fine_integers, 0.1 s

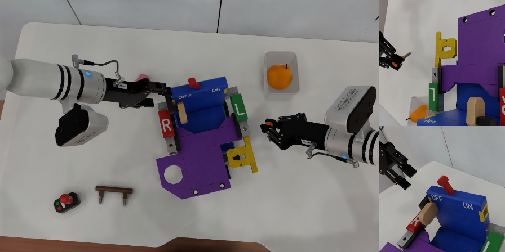R 384 -142 208, 36 67 -65, 73 -64 -25, 13. L 433 92 236, 17 -69 -71, -16 69 -71, 53. Camera 160 18 920, 30 1 -95, 2 -100 0
38413,-14206,20827,-22761,-8774,-8607,1323,43335,9213,23628,-3242,27929,-11564,5253

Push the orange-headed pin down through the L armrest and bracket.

39419,-11929,19473,-20173,-9625,-11739,0,43350,9215,23638,-3229,27931,-11554,5267
